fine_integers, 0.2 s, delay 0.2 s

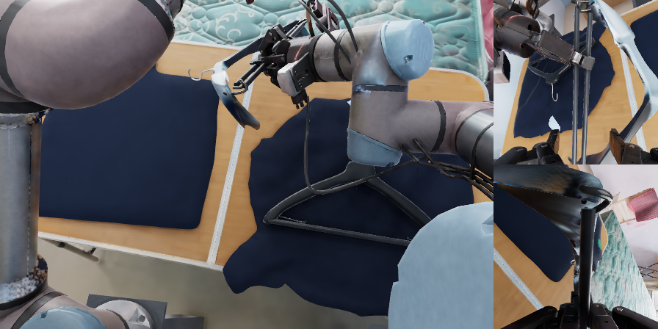R 529 46 230, 39 69 -61, 51 39 77, 9. L 668 48 274, -47 -41 -78, 8 86 -50, 61. Camera 77 -2 782, 39 8 -92, 10 -99 -5
52909,4550,22962,10230,25203,13218,901,66774,4778,27400,-2737,-25860,6666,6114

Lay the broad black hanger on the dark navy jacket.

52944,4590,23095,10225,25166,13234,0,65233,3434,25061,-2887,-25856,6710,6096
